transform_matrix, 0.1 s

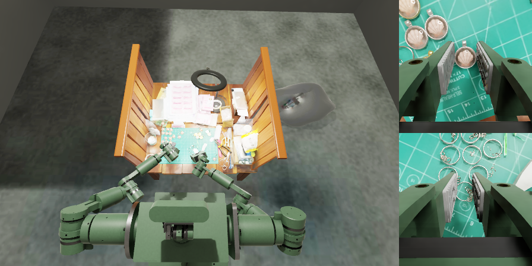R 498 -32 20, 38 19 -90, 44 -90 0, 17. L 524 121 18, 23 -9 -97, -37 -93 0, 25. Camera 24 -42 1487, 41 -2 -91, 1 -100 2
right matrix: 0.811 0.442 0.384 0.498 0.401 -0.897 0.185 -0.032 0.427 0.004 -0.904 0.020; gripper: 0.017
left matrix: 0.900 -0.372 0.227 0.524 -0.361 -0.928 -0.090 0.121 0.244 -0.001 -0.970 0.018; gripper: 0.025

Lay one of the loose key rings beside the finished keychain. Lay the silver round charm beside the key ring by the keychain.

right matrix: 0.811 0.441 0.383 0.498 0.401 -0.897 0.184 -0.032 0.425 0.005 -0.905 0.023; gripper: 0.010
left matrix: 0.900 -0.372 0.228 0.524 -0.361 -0.928 -0.091 0.121 0.245 -0.001 -0.969 0.021; gripper: 0.018
